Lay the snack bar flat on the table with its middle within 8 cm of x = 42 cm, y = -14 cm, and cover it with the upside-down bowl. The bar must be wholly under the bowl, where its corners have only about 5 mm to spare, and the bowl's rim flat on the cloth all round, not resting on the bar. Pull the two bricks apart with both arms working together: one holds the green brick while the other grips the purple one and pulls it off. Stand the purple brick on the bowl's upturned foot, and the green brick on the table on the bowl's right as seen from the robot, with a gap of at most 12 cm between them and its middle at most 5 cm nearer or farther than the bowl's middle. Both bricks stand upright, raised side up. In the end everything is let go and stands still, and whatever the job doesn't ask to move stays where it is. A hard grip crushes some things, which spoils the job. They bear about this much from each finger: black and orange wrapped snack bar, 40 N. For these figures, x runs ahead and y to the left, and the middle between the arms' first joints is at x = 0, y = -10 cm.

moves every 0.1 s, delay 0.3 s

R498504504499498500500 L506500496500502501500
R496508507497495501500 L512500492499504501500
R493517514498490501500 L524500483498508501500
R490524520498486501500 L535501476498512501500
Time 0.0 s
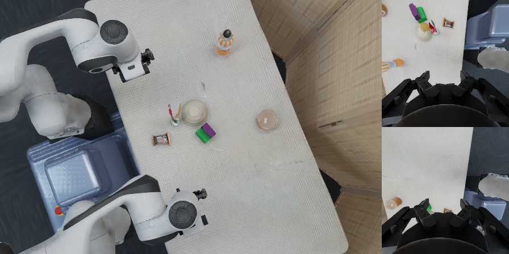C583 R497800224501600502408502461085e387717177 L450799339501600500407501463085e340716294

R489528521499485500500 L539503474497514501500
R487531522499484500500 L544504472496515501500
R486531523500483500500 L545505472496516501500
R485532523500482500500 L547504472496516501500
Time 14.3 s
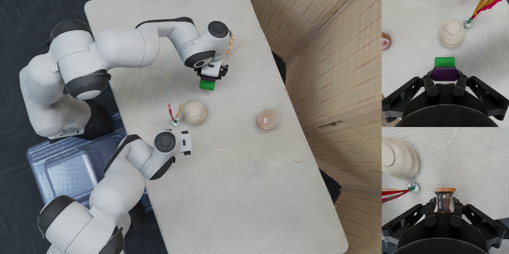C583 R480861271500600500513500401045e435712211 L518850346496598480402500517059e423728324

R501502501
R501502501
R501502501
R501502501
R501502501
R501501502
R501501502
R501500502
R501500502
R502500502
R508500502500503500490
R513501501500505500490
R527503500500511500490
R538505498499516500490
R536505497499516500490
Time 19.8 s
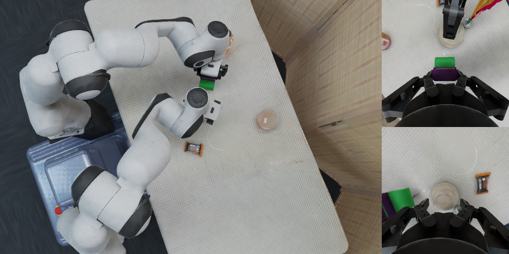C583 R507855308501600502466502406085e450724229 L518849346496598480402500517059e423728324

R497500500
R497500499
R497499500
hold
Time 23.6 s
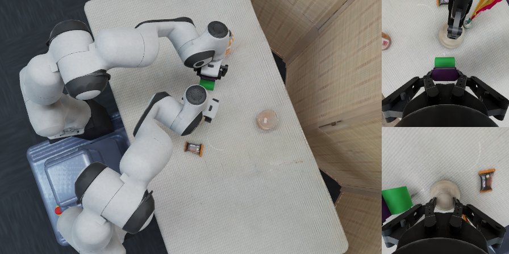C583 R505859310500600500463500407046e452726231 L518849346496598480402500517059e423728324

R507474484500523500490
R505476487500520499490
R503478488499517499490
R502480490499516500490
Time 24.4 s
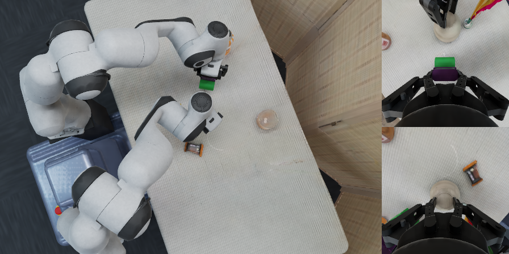C583 R509855303500600500429500429046e450723228 L518849346496598480402500517059e423728324

R499481497500506499490
R499482498500504499490
R499482499
R499483500
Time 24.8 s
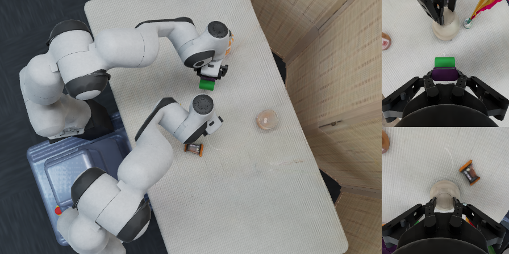C583 R510855301499600500423499436046e450723227 L518849346496598480402500517059e423728324

R499483500
R499483500
R499484500
R498488499
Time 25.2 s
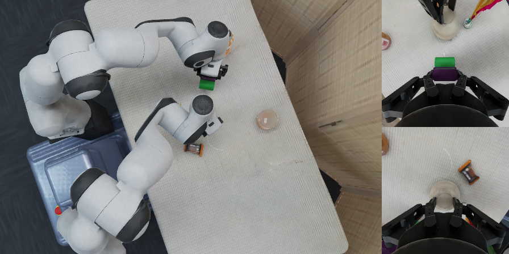C583 R510855300500600500422500438046e450722227 L518849346496598480402500517059e423728324

R499494499
hold
R500503499
R501504500
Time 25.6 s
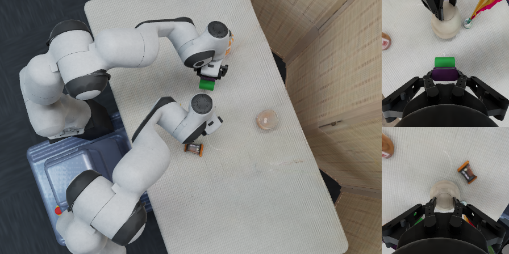C583 R509850301500600500421500438046e448721226 L518849346496598480402500517059e423728324

R501503501
R502503502
R502502503
R502502503
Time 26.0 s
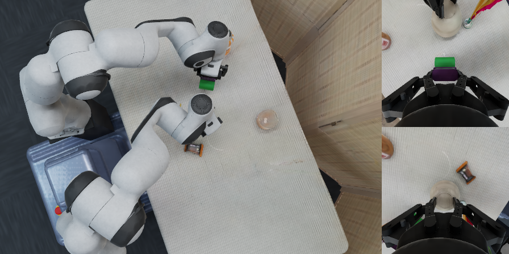C583 R509850300500600500421500439046e447720225 L518849346496598480402500517059e423728324

R502502503
R502502503
R502502503
R502501503
R502500503
R502500503
R502500502
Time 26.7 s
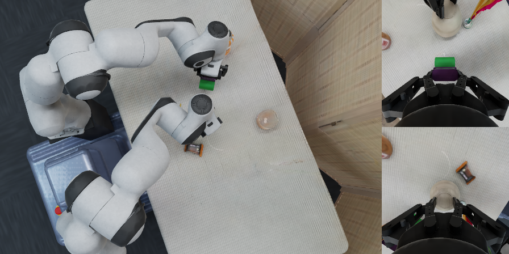C583 R509850300500600499421500439046e447721225 L518850346496598480402500517059e423728324

R501500502
hold
hold
hold
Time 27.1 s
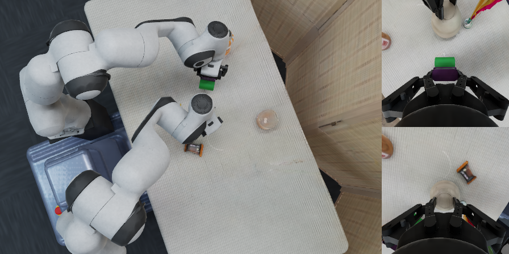C583 R509850300500600500421500439046e447721225 L518850346496598480402500517059e423728324

hold
R499500493
R497500486
R495500471
R492500457
R491498451
R489496445
R487493445
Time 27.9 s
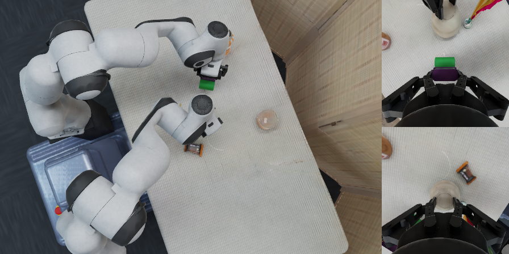C583 R509852298500600499421500439046e447720225 L518850346496598480402500517059e423728324

R486493447
R487493457
R488495462
R489497468
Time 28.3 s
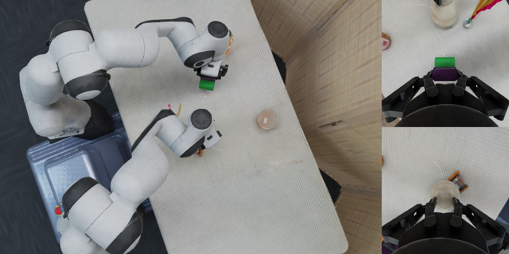C583 R508853286500600499420499440046e446718220 L518850346496598480402500517059e423728324

R490498471
R491498474
R493498476
R494497479
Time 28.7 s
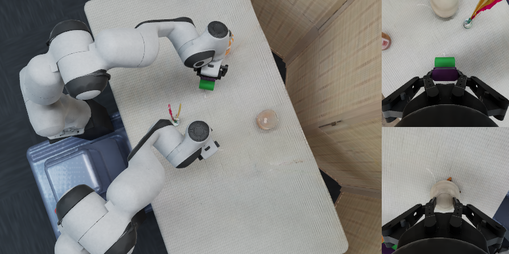C583 R506853278500600499420499440046e443715215 L518850346496598480402500517059e423728324

R495496482
R495498485
R495501487
R495503488
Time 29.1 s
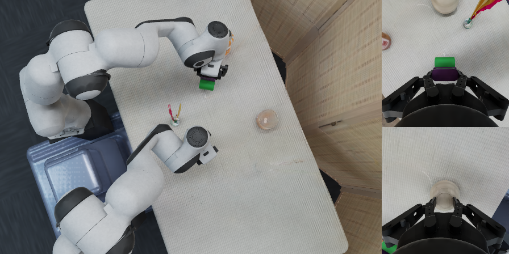C583 R505854273500600499420499440046e442714214 L518850346496598480402500517059e423728324

R496502488
R497501489
R498500490
R498499491
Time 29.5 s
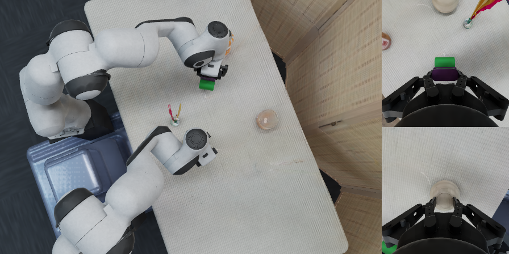C583 R505855272500600499420500440046e442714213 L518850346496598480402500517059e423728324

R498499491
R498498492
R498497494
R498496497
